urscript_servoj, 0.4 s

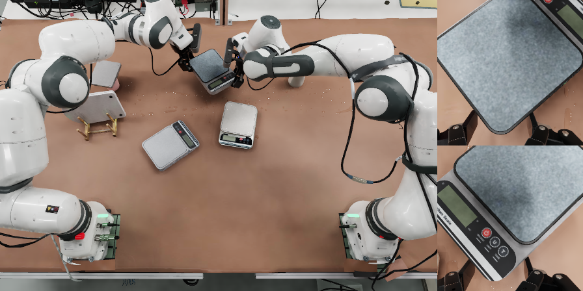R joints 19 51 22 -83 -6 143 -46, 604 -37 55, 4 30 -95, 99 -14 0, 65. L joints -7 52 -26 -77 9 130 67, 672 155 72, -2 -25 -97, -99 11 -1, 65. Camera -90 33 1036, 36 0 -93, 0 -100 0
servoj([0.3258, 0.8868, 0.3845, -1.4440, -0.0986, 2.4881, -0.8053]) # right
rq_move(59) # right
servoj([-0.1291, 0.9101, -0.4505, -1.3417, 0.1619, 2.2764, 1.1710]) # left
rq_move(60) # left

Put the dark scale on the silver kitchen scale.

servoj([0.2460, 0.7942, 0.4847, -1.5514, -0.0699, 2.5164, -0.9209]) # right
rq_move(60) # right
servoj([-0.1296, 0.7857, -0.5042, -1.5457, 0.1032, 2.3955, 1.0496]) # left
